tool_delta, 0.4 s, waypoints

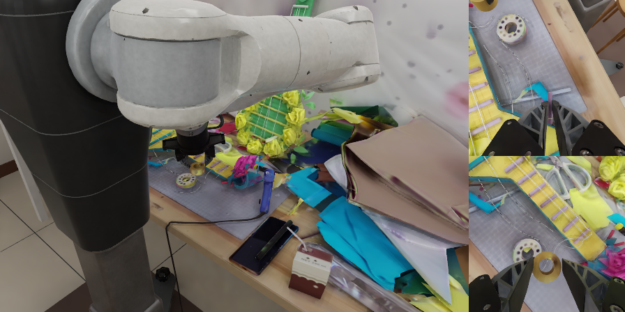R -96 506 754, 1 93 38, 99 -5 11, 36. L -255 507 863, 10 97 -23, -91 0 -42, 4. Camera 579, 0 54 84, 100 0 0

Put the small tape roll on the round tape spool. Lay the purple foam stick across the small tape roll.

R494477511502500500487 L501500499500500500496
